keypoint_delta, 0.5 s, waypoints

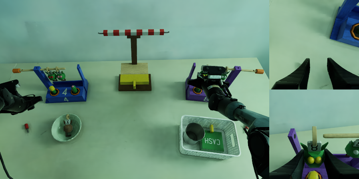R 296 621 493, 7 43 90, 100 2 -9, 36. L -474 664 366, -16 91 37, 93 2 36, 35. Camera 766, -1 83 56, 100 2 0

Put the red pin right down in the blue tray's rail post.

R507534529515496503502494502 L465522498514518443527520436
